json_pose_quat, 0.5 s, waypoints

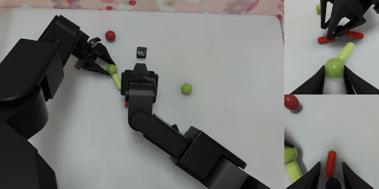R 438 37 39, 55 -6 -83, -11 -99 0, 39. L 473 126 28, -41 -73 -55, -87 49 0, 33. Camera 201 100 790, 23 -9 -97, -8 -99 7
{"right": {"position": [0.438, 0.037, 0.039], "rotation": [0.017, 0.956, -0.053, 0.288], "gripper": 0.039}, "left": {"position": [0.473, 0.126, 0.028], "rotation": [0.412, 0.443, -0.760, 0.239], "gripper": 0.033}}

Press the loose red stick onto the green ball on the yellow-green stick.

{"right": {"position": [0.447, 0.036, 0.024], "rotation": [0.017, 0.957, -0.052, 0.285], "gripper": 0.040}, "left": {"gripper": 0.023}}
